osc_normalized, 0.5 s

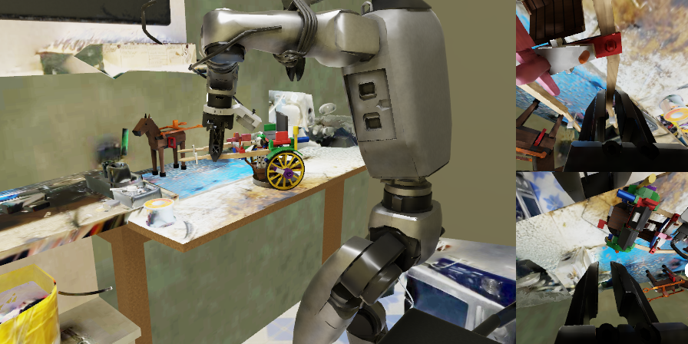R 233 -41 234, -3 -1 -100, 27 96 -2, 14. L 271 177 81, 8 7 -99, -70 72 -1, 10. Camera -363 749 302, 64 -71 -29, -74 -67 0

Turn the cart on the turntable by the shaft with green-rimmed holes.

[0.000, 0.000, 0.000, 0.000, 0.000, 0.000, 0.66, -0.154, 0.028, 0.001, -0.038, 0.036, 0.270, 0.74]
